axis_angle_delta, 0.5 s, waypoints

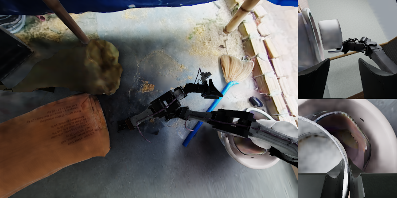R -285 -560 272, -50 -52 -69, -67 74 -7, 6. L 65 -387 240, -35 -87 35, 16 32 93, 56. Camera 65 80 784, 12 -8 -99, -21 -98 6

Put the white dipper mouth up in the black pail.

right position: -3.1 -0.7 -4.7; rotation: 0.51 0.71 -0.49 19.1; gripper: 0.0
left position: 0.0 0.0 0.0; gripper: 5.6
